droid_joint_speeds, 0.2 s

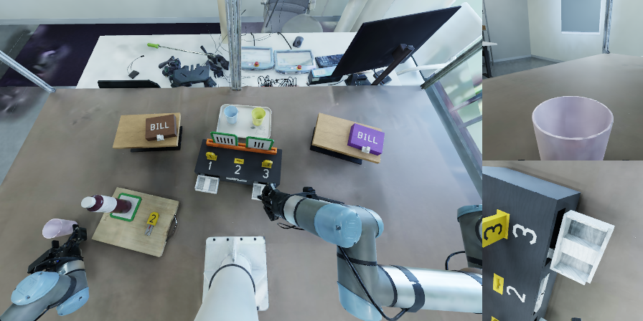R joints 10 -78 129 -70 81 163, 273 -106 199, 31 40 -86, -93 -9 -37, 0. L joints 28 -67 -110 -55 -62 -194, 154 740 43, 68 67 -30, 70 -71 0, 87. Camera 192 -36 802, 35 0 -94, -1 -100 -1

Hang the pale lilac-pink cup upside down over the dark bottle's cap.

[0.00, 0.00, 0.00, 0.00, 0.00, 0.00, 1.00, -0.09, 0.04, 0.08, -0.16, 0.05, 0.08, 0.00]
